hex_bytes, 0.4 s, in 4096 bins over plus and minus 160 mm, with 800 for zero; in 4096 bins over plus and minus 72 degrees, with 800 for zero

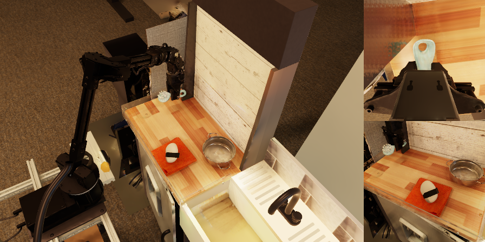R -29 689 749, 0 100 2, 37 1 -93, 21. Camera 748, 0 74 67, 100 0 0

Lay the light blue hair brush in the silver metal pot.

7C695E78D803806801FFF
